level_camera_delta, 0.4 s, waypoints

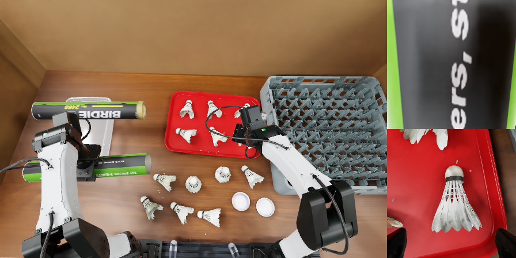R 223 792 325, 13 91 40, 96 0 -30, 75. L -322 719 178, -10 99 -4, -3 4 100, 67. Camera 891, 1 91 41, 100 -1 0

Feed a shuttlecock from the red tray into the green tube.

R500500500500500500499 L529510459505497501459
